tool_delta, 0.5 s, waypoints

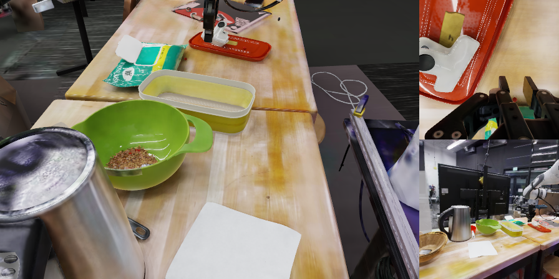R -2 370 864, -8 100 1, -10 0 -100, 24. Camera 439, 0 65 76, 100 0 0

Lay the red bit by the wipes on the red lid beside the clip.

R459511505500501500499
